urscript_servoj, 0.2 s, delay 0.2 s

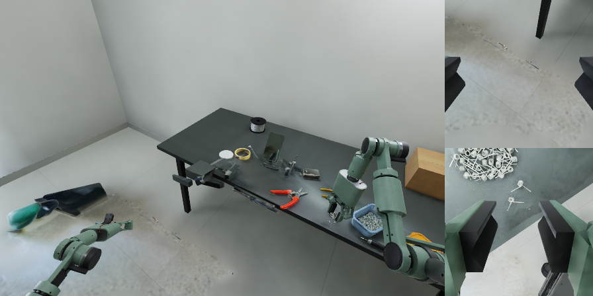R joints 136 -83 -59 -68 -7 114 57, 638 -445 62, 0 1 -100, -96 -29 0, 32. L joints 80 99 -94 -83 11 43 -17, 670 449 -32, 74 0 -67, 0 -100 0, 75. Torso joints 597. Base. Camera 103 1 767, 82 0 -58, 0 -100 0
servoj([2.3669, -1.4440, -1.0233, -1.1853, -0.1227, 1.9865, 1.0025]) # right
rq_move(148) # right
servoj([1.3915, 1.7247, -1.6337, -1.4404, 0.1997, 0.7573, -0.3022]) # left
rq_move(0) # left
set_torso([0.597])
set_base([0.000, 0.000, 0.0000])

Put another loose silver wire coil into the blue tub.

servoj([2.3452, -1.4831, -1.0089, -1.1461, -0.1464, 1.9102, 1.0748]) # right
rq_move(144) # right
set_base([0.000, 0.000, 0.0009])
